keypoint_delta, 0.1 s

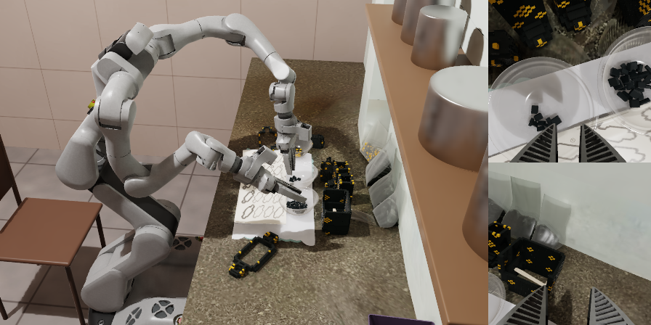R 184 1051 1341, 85 53 4, 18 -22 -96, 49. L 187 1173 1665, 13 99 -6, -38 0 -93, 27. Camera 1262, 0 56 83, 100 0 0

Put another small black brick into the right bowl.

R500500500499501504501499496 L500500513498499497501499506
